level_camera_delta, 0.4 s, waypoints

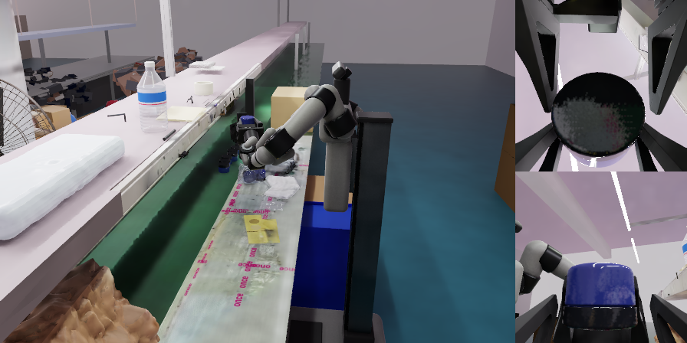R -47 473 1866, 13 -70 -70, -98 -1 -17, 76. L -41 454 1846, -15 -42 90, -99 1 -16, 56. Camera 834, 0 34 94, 100 0 0

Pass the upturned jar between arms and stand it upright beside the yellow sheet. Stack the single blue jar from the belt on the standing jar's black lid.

R498548521517501503501 L483516482493487480489
